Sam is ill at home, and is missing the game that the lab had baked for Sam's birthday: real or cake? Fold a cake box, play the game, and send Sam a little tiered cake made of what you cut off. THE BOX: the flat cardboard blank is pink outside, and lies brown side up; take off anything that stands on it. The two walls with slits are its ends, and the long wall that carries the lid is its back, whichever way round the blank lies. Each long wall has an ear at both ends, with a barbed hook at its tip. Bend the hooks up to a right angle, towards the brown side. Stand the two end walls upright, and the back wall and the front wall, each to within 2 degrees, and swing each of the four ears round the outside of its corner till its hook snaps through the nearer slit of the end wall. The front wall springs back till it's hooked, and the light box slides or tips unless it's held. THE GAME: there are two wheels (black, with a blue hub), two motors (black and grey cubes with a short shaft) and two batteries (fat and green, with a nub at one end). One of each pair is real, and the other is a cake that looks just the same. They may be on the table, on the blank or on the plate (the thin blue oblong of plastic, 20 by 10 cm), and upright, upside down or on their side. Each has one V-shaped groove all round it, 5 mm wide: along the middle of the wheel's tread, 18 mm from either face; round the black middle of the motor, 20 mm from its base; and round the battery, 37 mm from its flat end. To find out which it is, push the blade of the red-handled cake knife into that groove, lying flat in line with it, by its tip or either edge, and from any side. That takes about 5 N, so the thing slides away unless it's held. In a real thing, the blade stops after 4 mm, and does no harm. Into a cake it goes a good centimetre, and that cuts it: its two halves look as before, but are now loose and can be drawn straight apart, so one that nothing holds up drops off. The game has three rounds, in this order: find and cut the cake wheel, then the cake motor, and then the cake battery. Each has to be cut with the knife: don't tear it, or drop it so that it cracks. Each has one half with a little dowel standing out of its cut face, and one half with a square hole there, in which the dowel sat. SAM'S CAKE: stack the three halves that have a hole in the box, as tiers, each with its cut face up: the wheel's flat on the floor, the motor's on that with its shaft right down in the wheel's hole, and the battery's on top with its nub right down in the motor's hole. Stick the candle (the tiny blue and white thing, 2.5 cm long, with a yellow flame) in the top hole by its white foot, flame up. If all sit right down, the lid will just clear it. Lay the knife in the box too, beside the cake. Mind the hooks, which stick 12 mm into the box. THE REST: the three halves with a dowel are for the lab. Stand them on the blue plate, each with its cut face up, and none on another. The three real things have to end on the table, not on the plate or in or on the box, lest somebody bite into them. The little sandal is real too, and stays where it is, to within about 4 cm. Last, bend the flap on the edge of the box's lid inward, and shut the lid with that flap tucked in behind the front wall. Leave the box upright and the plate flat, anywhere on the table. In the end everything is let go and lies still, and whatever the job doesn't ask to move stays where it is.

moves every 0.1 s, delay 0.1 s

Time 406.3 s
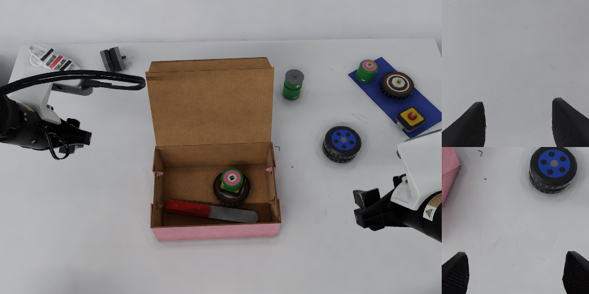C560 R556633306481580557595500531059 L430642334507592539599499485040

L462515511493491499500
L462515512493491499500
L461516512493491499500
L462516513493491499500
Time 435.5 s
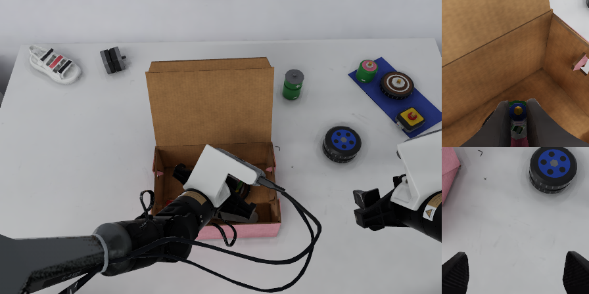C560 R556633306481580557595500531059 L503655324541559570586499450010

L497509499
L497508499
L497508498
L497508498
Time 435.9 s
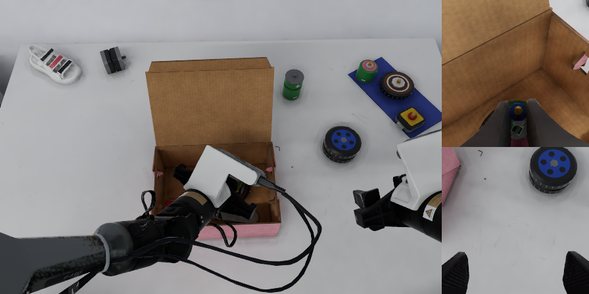C560 R556633306481580557595500531059 L503656324541559570586499450010

L497507498
L497507498
L498507498
L498506498
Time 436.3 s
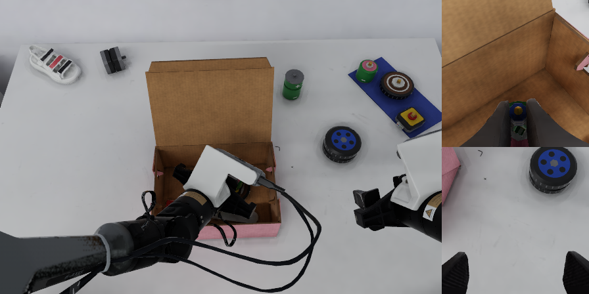C560 R556633306481580557595500531059 L503656325541558570587500450010

L498506498
L498503497
L498500496
L498498496
L498496495
L499496495
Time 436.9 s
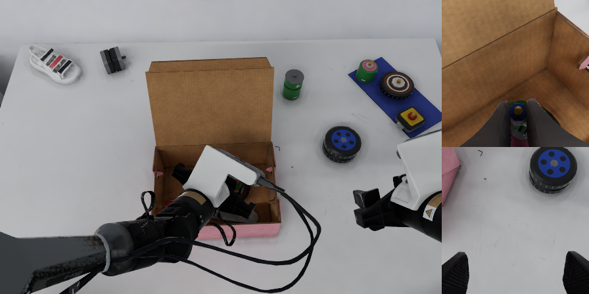C560 R556633306481580557595500531059 L502656325540559571587501450010

L501496496
L502496496
L502496496
L503496496
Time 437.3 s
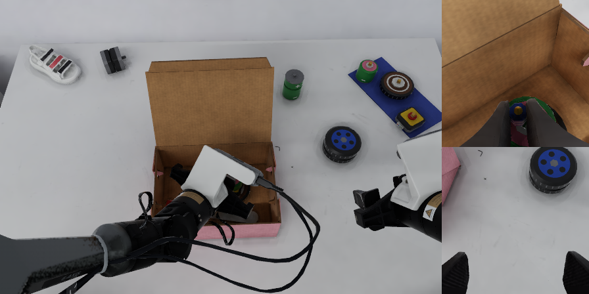C560 R556633306481580557595500531059 L501656325539559571587502451010

L503496496
L503496497
L503496498
L503496500
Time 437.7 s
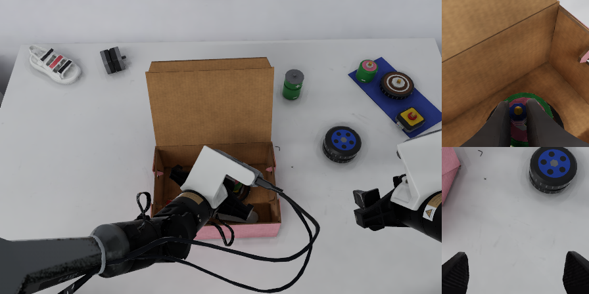C560 R556633306481580557595500531059 L501656324539560569587501451010

L502497501
L501497501
L501497501
L501497501
L501497502
L501498502
L500498502
L500498502
L500498502
L500498501
L500498501
L500499501
L500499501
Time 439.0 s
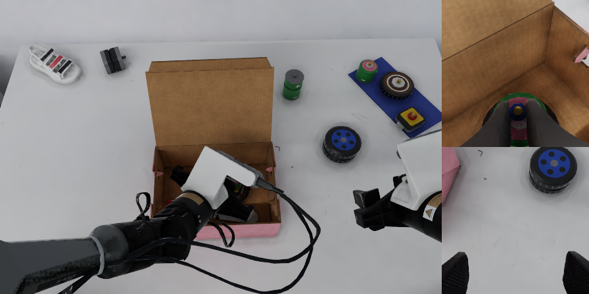C560 R556633306481580557595500531059 L502655323540560569586500450010

hold
L500500501
L500501501
hold
L500502501
L500503501
L500503501
